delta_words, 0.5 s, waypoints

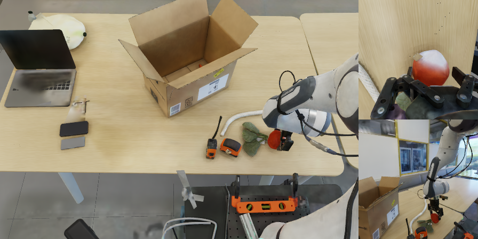R 409 932 385, -1 99 -13, -11 -13 -99, 87. Camera 972, 1 89 46, 100 -1 0

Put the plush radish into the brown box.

R down 11 tipaway 0 open 1
